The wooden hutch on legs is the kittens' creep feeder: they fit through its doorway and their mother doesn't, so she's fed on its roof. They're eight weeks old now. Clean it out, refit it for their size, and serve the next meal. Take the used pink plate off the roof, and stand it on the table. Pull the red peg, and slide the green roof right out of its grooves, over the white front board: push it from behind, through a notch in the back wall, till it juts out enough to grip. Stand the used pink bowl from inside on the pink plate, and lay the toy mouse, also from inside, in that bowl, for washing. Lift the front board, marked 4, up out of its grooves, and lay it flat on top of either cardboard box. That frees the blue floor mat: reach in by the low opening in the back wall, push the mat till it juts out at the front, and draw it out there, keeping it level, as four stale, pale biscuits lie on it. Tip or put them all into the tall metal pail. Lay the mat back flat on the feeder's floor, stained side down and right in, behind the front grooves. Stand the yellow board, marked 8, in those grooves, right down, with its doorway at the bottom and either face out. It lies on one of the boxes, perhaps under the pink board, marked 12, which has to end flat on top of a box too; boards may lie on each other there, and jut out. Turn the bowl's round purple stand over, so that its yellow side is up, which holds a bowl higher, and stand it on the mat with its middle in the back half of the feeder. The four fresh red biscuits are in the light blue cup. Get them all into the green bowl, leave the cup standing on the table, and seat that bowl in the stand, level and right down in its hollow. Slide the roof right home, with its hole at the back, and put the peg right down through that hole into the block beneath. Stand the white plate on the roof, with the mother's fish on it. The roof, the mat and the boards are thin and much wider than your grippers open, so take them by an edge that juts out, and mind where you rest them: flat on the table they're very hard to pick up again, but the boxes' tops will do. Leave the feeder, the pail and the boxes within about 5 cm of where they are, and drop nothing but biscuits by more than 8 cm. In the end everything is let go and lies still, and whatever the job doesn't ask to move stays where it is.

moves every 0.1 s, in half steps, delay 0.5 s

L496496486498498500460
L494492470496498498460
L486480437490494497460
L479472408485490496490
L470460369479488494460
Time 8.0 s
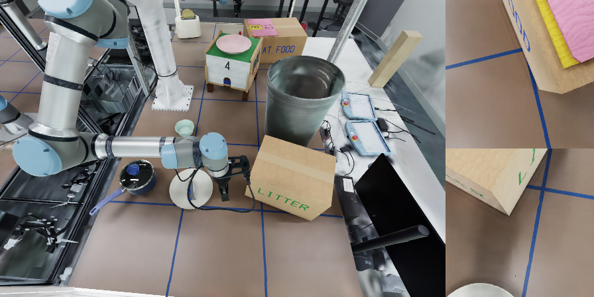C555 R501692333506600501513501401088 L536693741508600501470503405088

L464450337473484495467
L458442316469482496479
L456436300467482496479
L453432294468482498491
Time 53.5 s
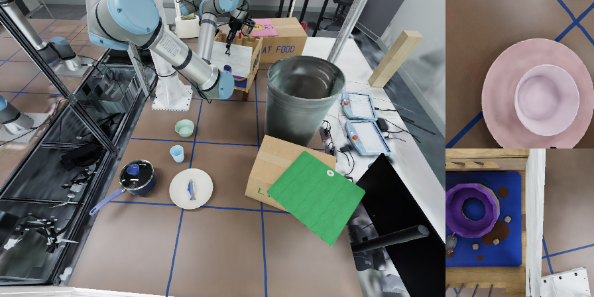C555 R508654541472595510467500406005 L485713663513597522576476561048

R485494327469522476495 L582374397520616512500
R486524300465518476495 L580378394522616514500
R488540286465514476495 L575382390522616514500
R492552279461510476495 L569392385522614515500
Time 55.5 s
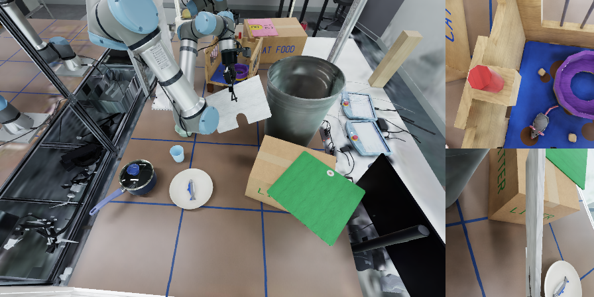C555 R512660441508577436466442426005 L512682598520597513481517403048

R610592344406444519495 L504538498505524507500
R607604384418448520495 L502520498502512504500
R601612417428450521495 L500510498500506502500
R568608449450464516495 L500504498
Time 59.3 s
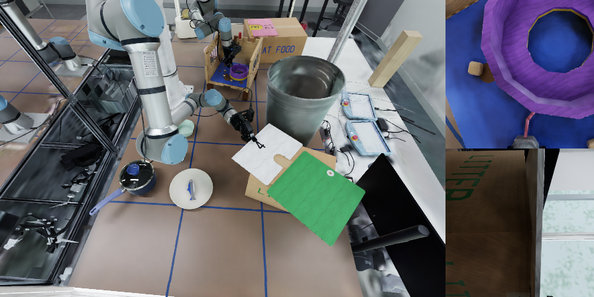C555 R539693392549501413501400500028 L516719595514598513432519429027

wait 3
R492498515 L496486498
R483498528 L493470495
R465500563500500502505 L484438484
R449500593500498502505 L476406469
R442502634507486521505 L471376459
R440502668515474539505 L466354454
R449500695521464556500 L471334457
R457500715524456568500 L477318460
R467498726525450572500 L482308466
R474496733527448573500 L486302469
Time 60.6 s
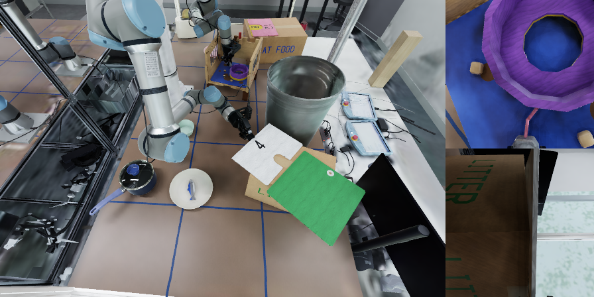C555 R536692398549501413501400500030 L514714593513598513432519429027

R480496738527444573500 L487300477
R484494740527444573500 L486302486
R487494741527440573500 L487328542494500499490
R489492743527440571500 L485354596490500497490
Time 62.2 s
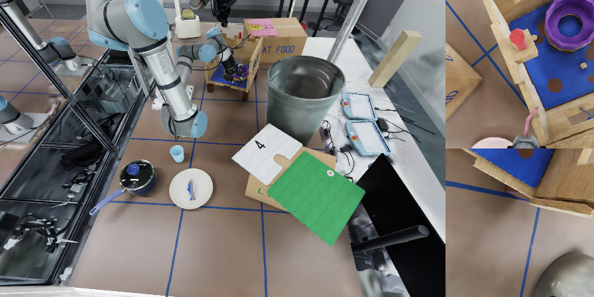C555 R525692503546587481589455513033 L505660623514599509433516427027

R482548635525444553500 L449676647505498505490
R485548596521456542500 L449680643
R491536559513472529500 L448682639497500506490
R494524533508482517500 L450684637491500507490
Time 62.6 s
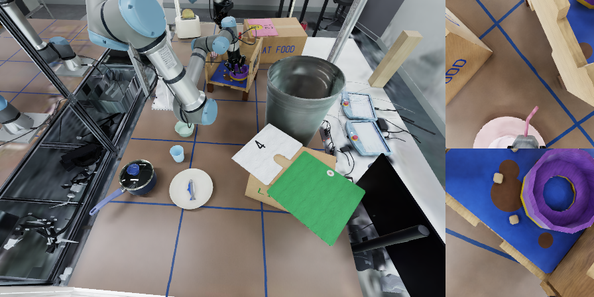C555 R523694535516598506590483540033 L500677648512598513434517427027

R498512516505490509500 L456672624485500508490
R499506508503496506500 L461660611481500508490
L470630586481500506490
L477604563481500506490
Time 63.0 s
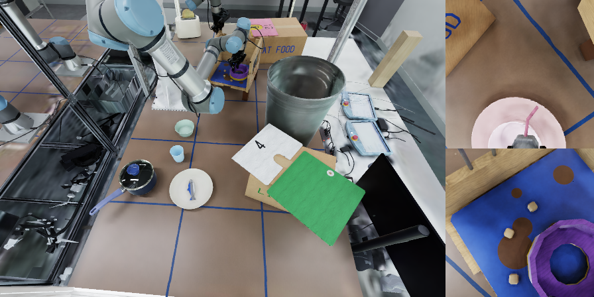C555 R521699552491598517581497559033 L495695663510598515434518427027

L485582540486500504490
L491568523490500503490
L495568509
L498574502
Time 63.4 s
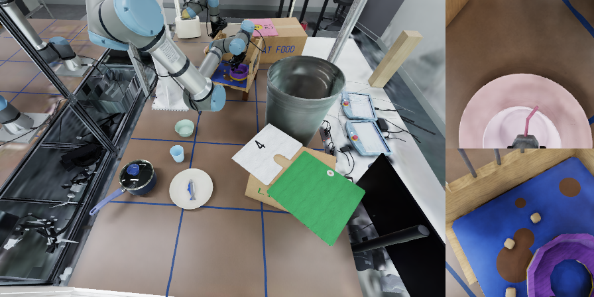C555 R520702556483597519576501565033 L490720680507599510433512426027

L500568498
L502560498
L502542496
L502526496
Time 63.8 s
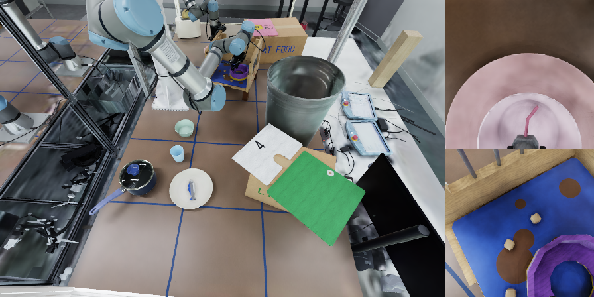C555 R520702556482597519576501565033 L488731686505600504433506426027

L502514496500500500519
L502506496500500500519
L502502496500500500519
L502500496500500500519
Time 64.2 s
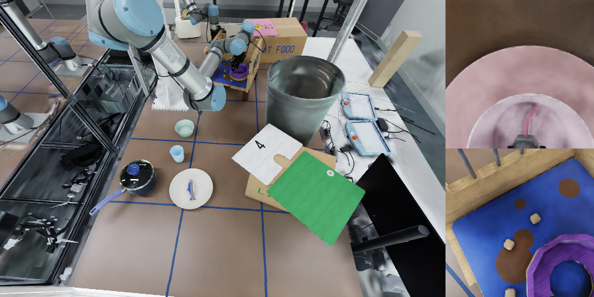C555 R521702556482596519576501565033 L487739687504600503433505426027

L502500496500500500513
hold
hold
hold
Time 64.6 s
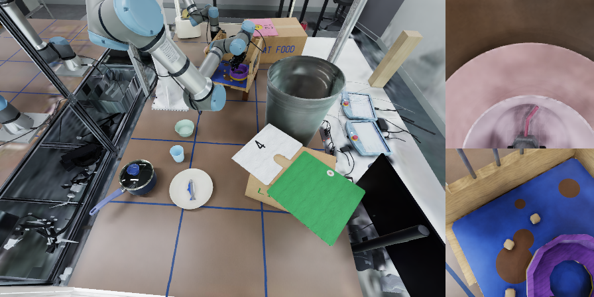C555 R521702556482596519576501565033 L487741687504600503433505426027

hold
hold
hold
hold
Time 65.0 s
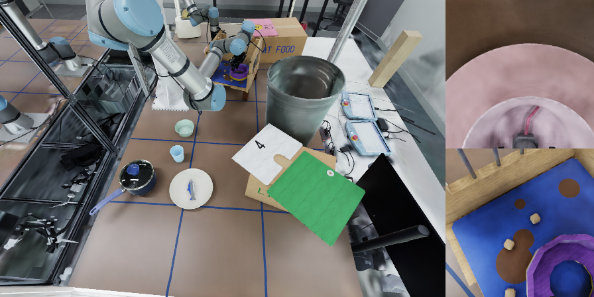C555 R521702556482596519576501565033 L487742687504600503433505426046

R497514504
R493528507
R488552514
R482576516
R482580516
R484578514
R487560510500500500468
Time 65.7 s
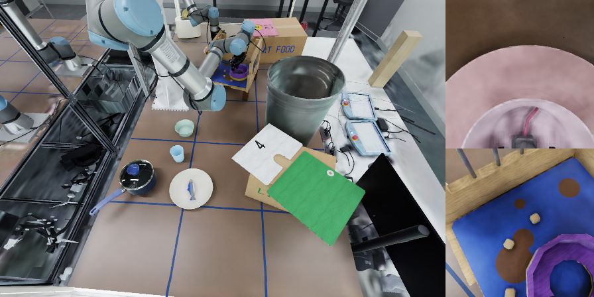C555 R521702556483597520576501565033 L488742686504600503433505426046

R493540505500500500468
R494526503500500500468
R496516500
R498510498500500500482
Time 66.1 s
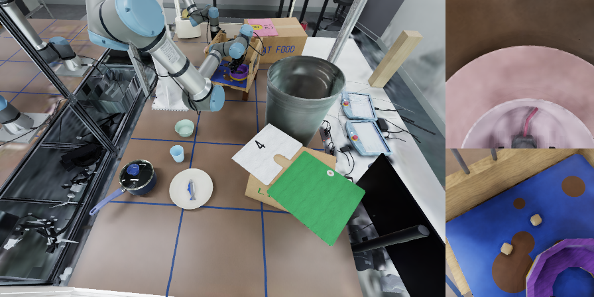C555 R519708558483596520576500565033 L488742686504600503433505426046

R498508498500500500492
R498508496498500500492
R498508496498500500492
R498508496
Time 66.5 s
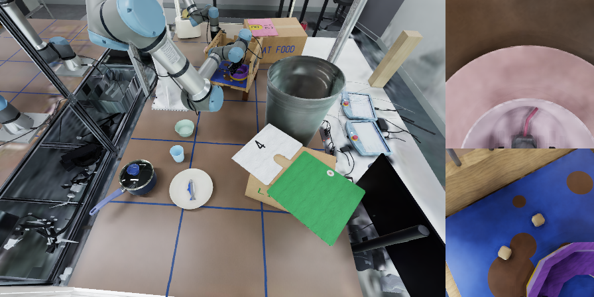C555 R518714560483596520576500565014 L488742686504600503433505426046

R498508496
R498508496
R498508496
R498508496
R498508496
R498508496
R498508496
R498508496
R498492496 L500484500
R498476496 L500470500
R496444497498502504492 L500432500
R496410500501504506492 L498402500
R489382505497520523492 L499380494504500485460
R477364511495536539492 L501368490509502471460
R470358516491552558492 L508370479510502452460
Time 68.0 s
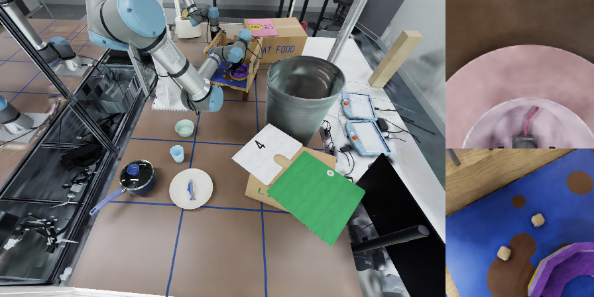C555 R518714560483597520576500565008 L488741686504600503433505426046

R466354518488566570492 L510376469513504438490
R466356520489572578492 L519390457510506428469
R470360520490576584492 L524402449507508425483
R476362519499568591492 L529416438501510421495
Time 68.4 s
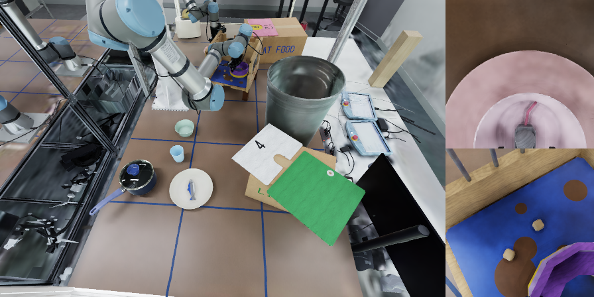C555 R517705559480596519577503563008 L488731686506600504433507426045

R480360519509562596492 L534428431494514420495
R488360516531540591492 L537436423484522415500
R495360511553522586492 L540444417475528412500
R500370504575504570492 L544448410463538412500
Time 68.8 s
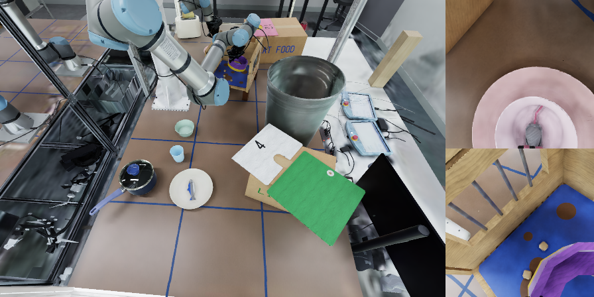C555 R513688561461589523586527542008 L488717684528595510436526428005

R506376499591492556492 L543452404455546411500
R512386497603488538492 L535454407449550413500
R514394496610486525492 L527456410445552414500
R518406498610496509492 L512456418445550412500
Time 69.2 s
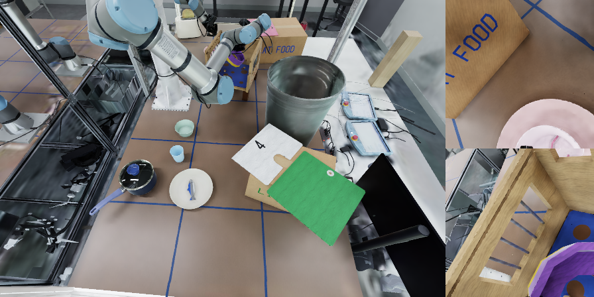C555 R510672564438569538578558523008 L493709678559581508446547430000

R520418500611506499492 L501456427445546410500
R522434501601520488492 L495456438449544407500
R523448505592532481492 L494456450452540403500
R521462508581544470492 L505466459463544412500
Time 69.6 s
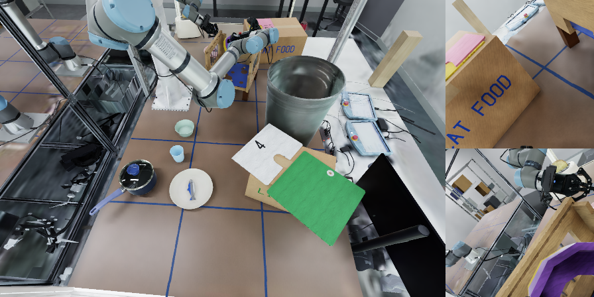C555 R509657565424535555562564546008 L499703669584552486454555430000

R521472510572554465492 L516480462475552422500
R525482509563564458492 L534498464493558440500
R525490507555570453492 L552514466507562455500
R529500505548578448492 L576532463523566471500
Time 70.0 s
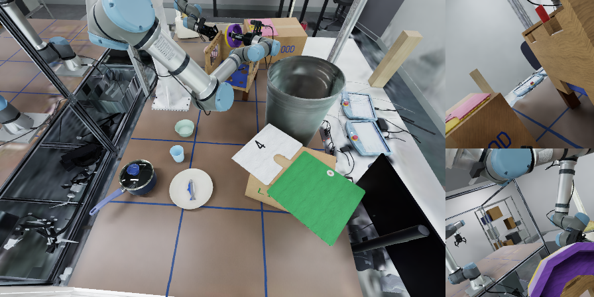C555 R511647564424506564561538569008 L501698660591513461461555426000

R531506502544584444492 L596546462536568482500
R532512502539588441492 L617566454545568489500
R532514500535590439492 L633582448552566494500
R530516498529586442492 L645598432552564494500
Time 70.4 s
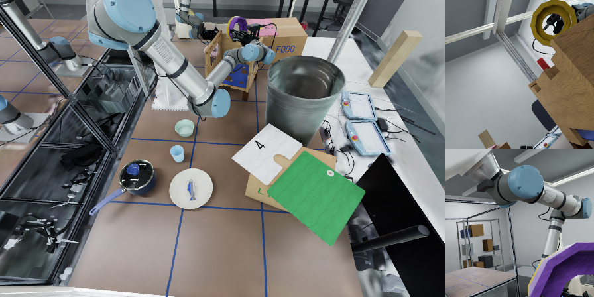C555 R514643566438493578578507562008 L503693656580476445466559426000

R528516497524580447492 L653610419552562494500
R524514495517566458492 L645612396547558490500
R518510496512552468492 L632610375541558489500
R514508496508536479492 L601594365529552488500
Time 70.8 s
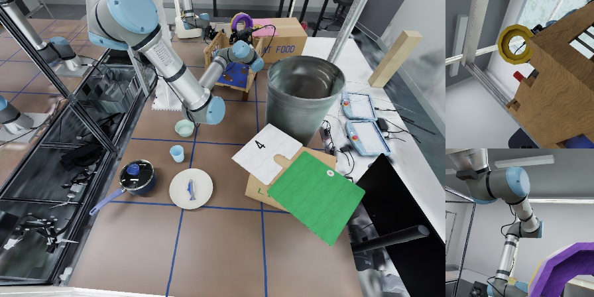C555 R516643566461487591591482537008 L511696651560473425458569442000

R508504497505522487492 L572578358519546488500
R506504497501512494492 L544554378511536489500
R504502500502506498492 L522536397505528491500
L510520428501520494500
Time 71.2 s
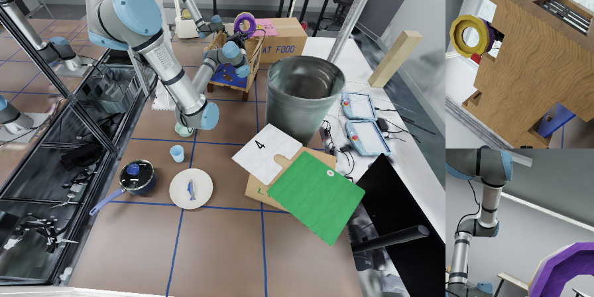C555 R520644566492480598590456498008 L529710640534491406448582474000

L503510455500512496500
L501504476500508498500
L501502488
L501500494
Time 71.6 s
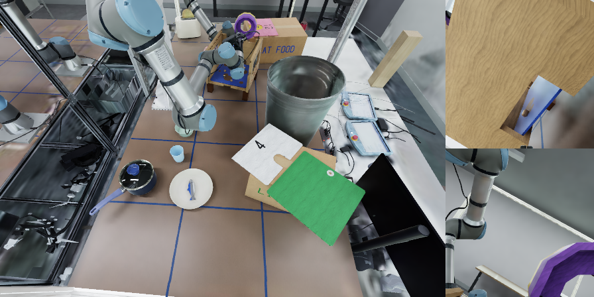C555 R521645566502478598586450487008 L539719626516500401449585491000

L500500496
hold
hold
hold
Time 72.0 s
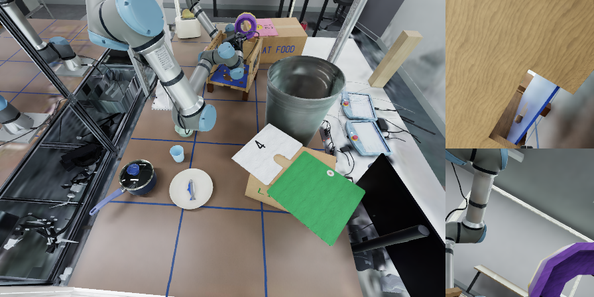C555 R521645566503478597586450486008 L540722618508500400450587496000

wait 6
L496500486
L491500475
L485500456
L479502440
L476502438
L479502440
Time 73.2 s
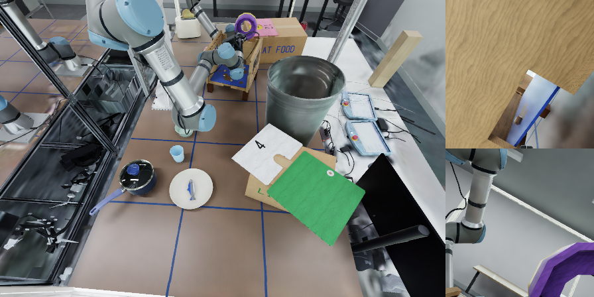C555 R521645566503477597586450486008 L540722617507500400450587496000

L479500444
L479500446
L479500446
L479500444
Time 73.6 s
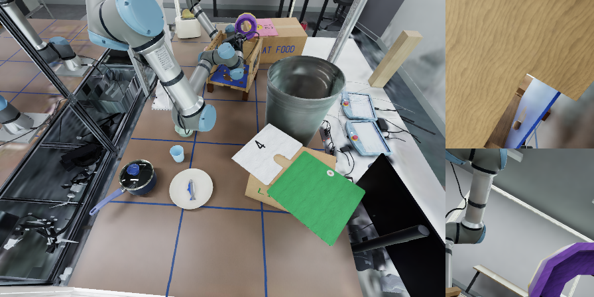C555 R521645566503477597586450486008 L538722613507500400450587496000

L479500446
L482500448
L485500461
L491500473
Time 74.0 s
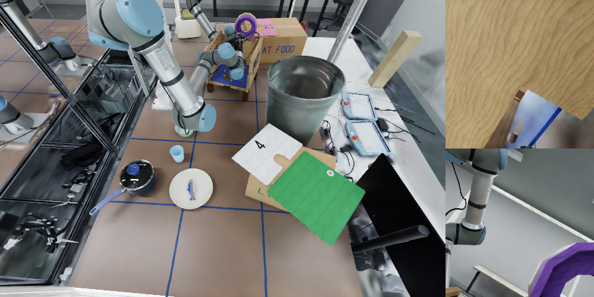C555 R521645566503477597586450486008 L536722607507500400450587496000

L494500485
L497500490
L497500494
L498500496
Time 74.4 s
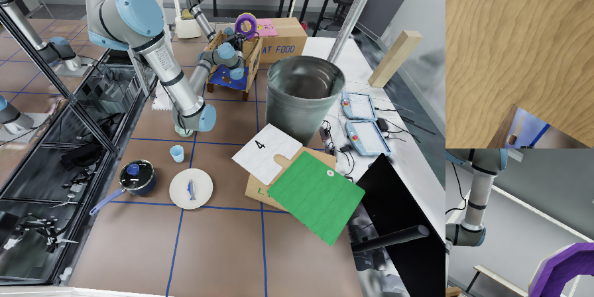C555 R521645566503477597586450486008 L534722600507500400450587496000

hold
hold
hold
hold
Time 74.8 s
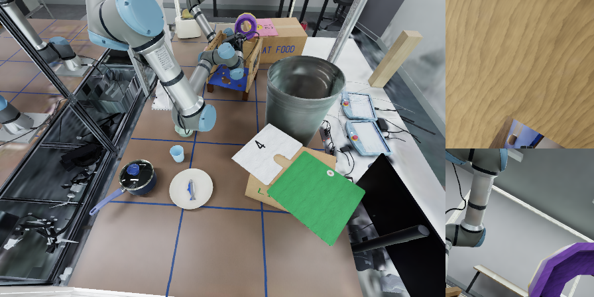C555 R521645566503477597586450486008 L533722598507500400450587496000

hold
hold
L506502517
L512502533
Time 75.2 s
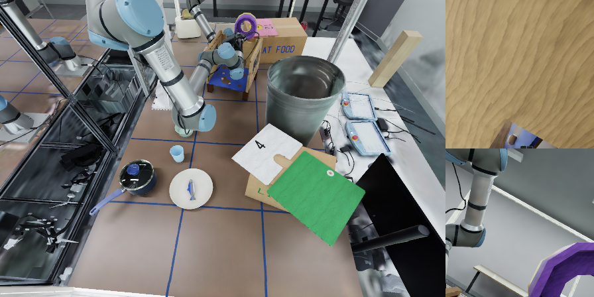C555 R521645566503477597586450486008 L533722597507500400450587496000

L524502568
L536500598
L543498620500498496540
L546496631501496494540
L539476624502492469540
L531458611506488449540
L520428586509486422535
L512402563511488406521
